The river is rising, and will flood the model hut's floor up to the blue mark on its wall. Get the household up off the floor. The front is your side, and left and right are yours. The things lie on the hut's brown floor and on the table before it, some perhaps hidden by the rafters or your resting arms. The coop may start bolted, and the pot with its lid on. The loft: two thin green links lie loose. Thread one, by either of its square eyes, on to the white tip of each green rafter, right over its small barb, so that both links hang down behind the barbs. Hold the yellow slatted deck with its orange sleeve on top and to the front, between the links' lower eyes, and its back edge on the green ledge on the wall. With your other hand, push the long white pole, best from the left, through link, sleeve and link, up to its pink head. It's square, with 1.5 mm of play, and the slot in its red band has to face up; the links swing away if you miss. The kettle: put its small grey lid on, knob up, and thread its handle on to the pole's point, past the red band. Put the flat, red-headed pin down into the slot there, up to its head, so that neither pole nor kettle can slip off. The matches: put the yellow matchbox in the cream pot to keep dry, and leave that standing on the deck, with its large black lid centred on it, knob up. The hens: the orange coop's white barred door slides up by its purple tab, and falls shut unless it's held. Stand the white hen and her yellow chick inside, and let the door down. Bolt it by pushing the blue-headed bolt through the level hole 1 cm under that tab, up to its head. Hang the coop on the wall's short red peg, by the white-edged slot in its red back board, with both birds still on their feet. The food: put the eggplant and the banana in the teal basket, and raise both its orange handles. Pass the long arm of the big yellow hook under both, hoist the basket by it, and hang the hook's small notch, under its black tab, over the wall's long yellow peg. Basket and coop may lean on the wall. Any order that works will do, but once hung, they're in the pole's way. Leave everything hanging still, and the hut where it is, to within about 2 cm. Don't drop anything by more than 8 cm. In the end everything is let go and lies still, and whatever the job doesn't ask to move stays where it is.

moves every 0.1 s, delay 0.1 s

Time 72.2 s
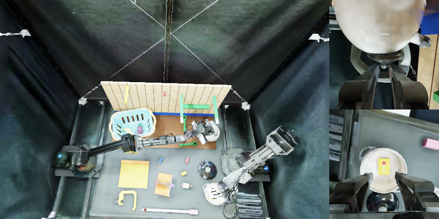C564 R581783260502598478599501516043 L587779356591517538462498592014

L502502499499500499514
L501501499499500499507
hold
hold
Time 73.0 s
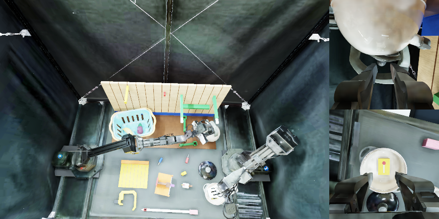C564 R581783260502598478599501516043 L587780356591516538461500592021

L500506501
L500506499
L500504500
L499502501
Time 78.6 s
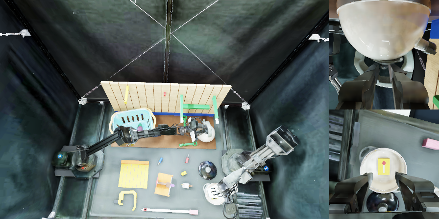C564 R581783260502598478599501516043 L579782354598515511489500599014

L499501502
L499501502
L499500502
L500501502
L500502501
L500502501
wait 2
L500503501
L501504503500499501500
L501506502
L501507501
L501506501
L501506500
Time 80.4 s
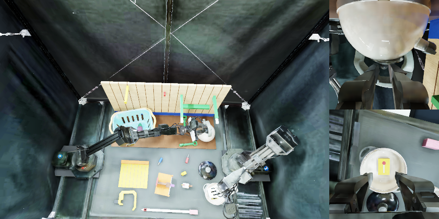C564 R581783260502598478599501516043 L579782355598516512488500599014

L500505500
L500506500
L500506499
L500506499
L500506499
L500506499
L500506500
L500506499
L500505499
L500501499
L500497500
L500499500500500502514
L499499500500500501507
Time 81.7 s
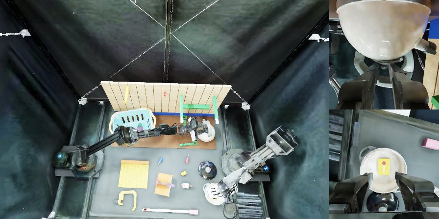C564 R581783260502598478599501516043 L580782355598516512488500599016

hold
L500497498
L500497498
L501497497
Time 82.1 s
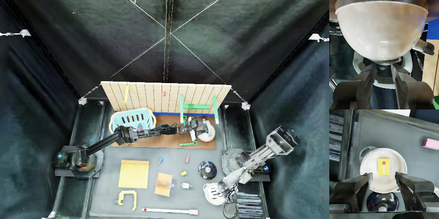C564 R581783260502598478599501516043 L579782356598517512488500599023

L494496497
L488495496
L483493494
L481491493
L480487490
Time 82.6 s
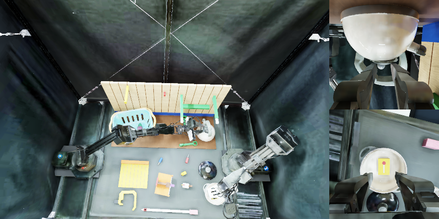C564 R581783260502598478599501516043 L574784356597519513487500599022

L483479489500501497500
L487471487501502496500
L495473487501502495500
L497474488501502495500
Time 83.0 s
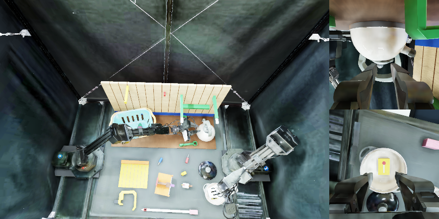C564 R581783260502598478599501516043 L566785356597521514486500599022

L497475488501502496500
L496475489501502496500
L497474489502502495500
L497476489502502495500
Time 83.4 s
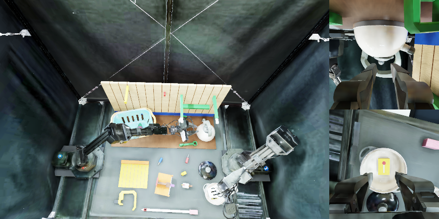C564 R581783260502598478599501516043 L563784355597521513486501599022

L497477489502502496500
L498477489501502496500
L501477491501502496500
L504478491501502495500
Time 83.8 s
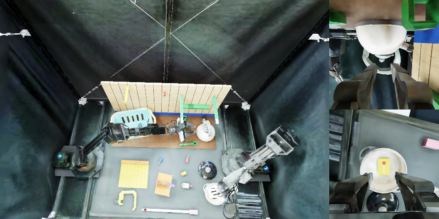C564 R581783260502598478599501516043 L561783354597521513486500599022

L505478491501502495500
L505479490501502496500
L505480491501501496500
L505480490501502496500
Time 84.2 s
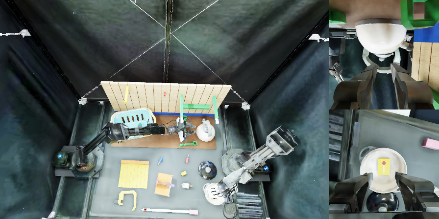C564 R581783260502598478599501516043 L561783354597521513486500599022

L505484490501502497500
L504490491
L503494494
L502497497
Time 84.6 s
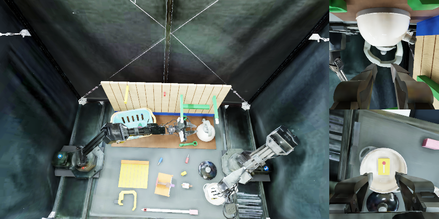C564 R581783260502598478599501516043 L561779353597518513487500599022

L501497499
L501497501
L501498501
hold
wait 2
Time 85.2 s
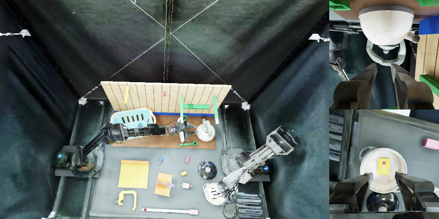C564 R581783260502598478599501516043 L562778352598518512488500599022

hold
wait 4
L500502492500498501523
L500504484500497502523
L499501468499498503513
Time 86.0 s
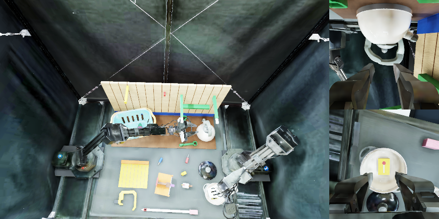C564 R581783260502598478599501516043 L562778353598517513486500599031

L498499457499499503500
L497497460500499503500
L494495461
L491493463
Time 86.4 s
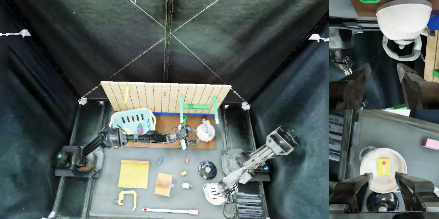C564 R581783260502598478599501516043 L562775339597519516484498599044

L490490463500499501500
L493494473
L491494474
L488492471501500501500
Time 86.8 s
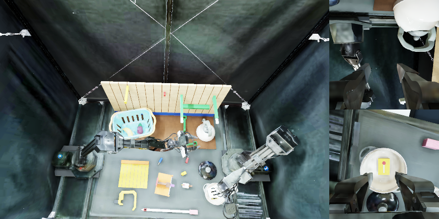C564 R581783260502598478599501516043 L560770329597519517483498599044

L486488465
L490493472
L488494472501500501500
L484493473
